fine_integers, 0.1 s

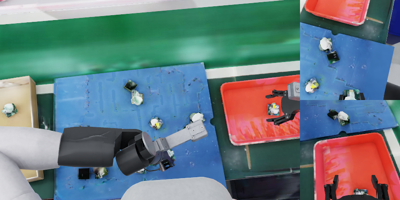R 346 -366 85, 13 66 -74, 98 -18 0, 70. L 233 -22 106, 9 -33 -94, -95 -30 1, 36. Camera 93 47 1085, 31 -3 -95, -10 -99 0
34604,-36558,8505,-19709,-16425,-7683,6992,23277,-2222,10616,23362,-17147,4018,3648

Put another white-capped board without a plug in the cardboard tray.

33420,-33892,8634,-19807,-16617,-7363,7012,24381,1248,11220,23307,-17273,4120,0
